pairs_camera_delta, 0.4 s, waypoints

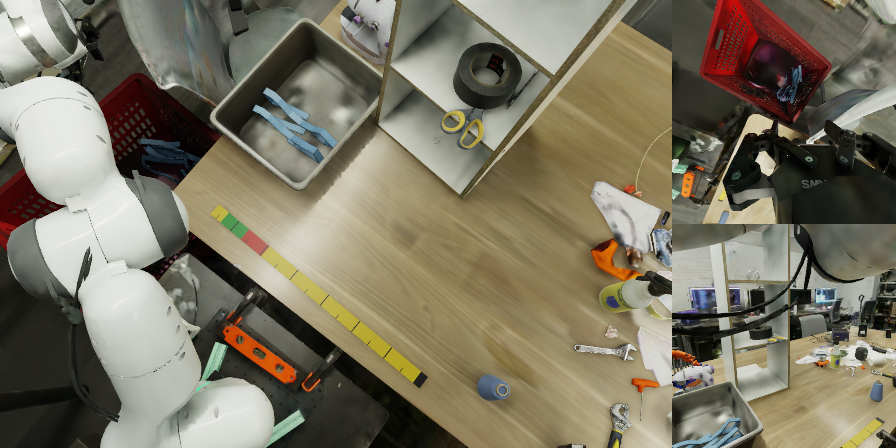R -511 -312 1117, 1 24 97, 16 -96 24, 78. Camera 1320, 1 -24 -97

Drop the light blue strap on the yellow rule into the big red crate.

position x=+62 y=+59 z=-67 rotation rx=-0.1 ry=-0.9 rz=+0.2 grip=+2
